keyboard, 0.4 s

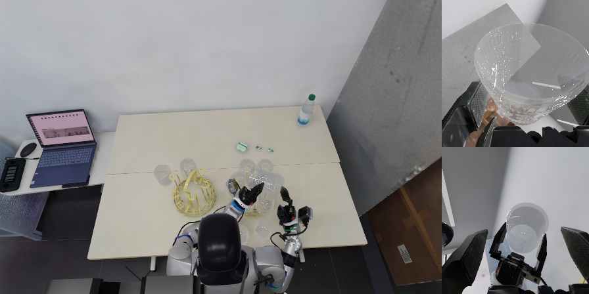R 191 842 336, -33 -85 41, 27 33 91, 82. L 121 797 382, 62 -64 45, -15 -66 -74, 75. Camera 1128, -2 83 55, 100 3 0

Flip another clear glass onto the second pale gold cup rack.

L> d3 r2 w1 x17
